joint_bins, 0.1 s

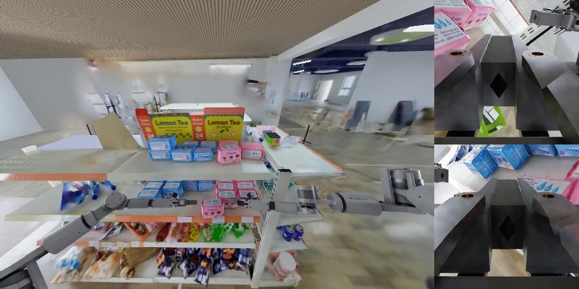R joints -47 44 23 -112 12 19 86, 569 -70 216, 43 83 -36, 63 -56 -54, 0. L joints 72 67 -70 -95 -92 43 13, 560 141 211, 22 -94 -25, -62 -34 71, 0. Torso joints 150. Base. Camera 96 -1 791, 90 2 -44, 1 -100 -1

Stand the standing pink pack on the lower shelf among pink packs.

137 127 124 125 140 136 131 0 128 127 129 124 131 127 122 0 128 128 128 128
